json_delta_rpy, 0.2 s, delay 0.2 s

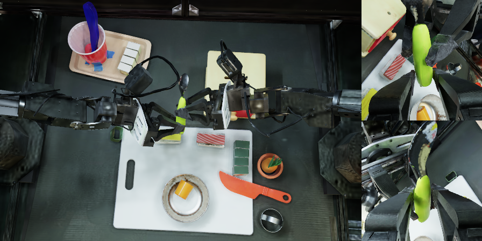R 65 -1 220, -3 96 -28, 67 -19 -71, 19. L 37 3 197, 7 -89 -44, -68 -37 63, 21. Camera -143 -11 924, 25 1 -97, 4 -100 0

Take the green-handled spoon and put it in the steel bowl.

{"right": {"position": {"x": -0.8, "y": -0.8, "z": -0.2}, "grip": 0.00}, "left": {"rotation": {"roll": -0.1, "pitch": 0.1, "yaw": 0.1}, "grip": 0.55}}
